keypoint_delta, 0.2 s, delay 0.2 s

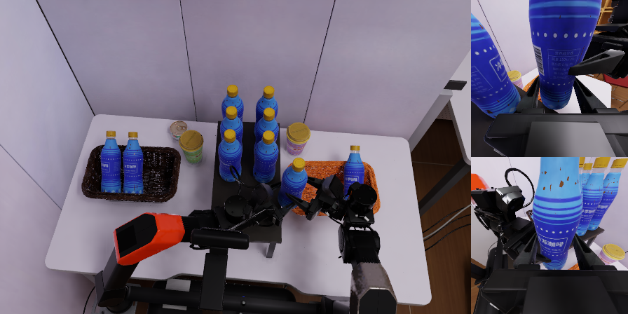R 158 958 474, -86 0 51, 51 1 86, 60. L 151 997 474, 85 0 52, 52 0 -85, 60. Camera 1262, 0 86 51, 100 0 0

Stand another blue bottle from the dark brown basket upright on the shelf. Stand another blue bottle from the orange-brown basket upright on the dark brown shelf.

R500498500489500480511500518 L500502501492503513509502486
